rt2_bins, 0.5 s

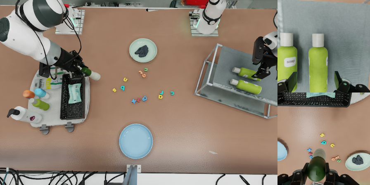R 528 -232 316, -5 41 -91, -99 -11 1, 37. L 491 623 264, 0 1 -100, -95 31 0, 76. Camera 882 21 1035, -33 0 -95, 0 100 1

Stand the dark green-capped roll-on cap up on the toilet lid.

0 135 86 128 111 126 123 255 127 128 124 128 128 128 38
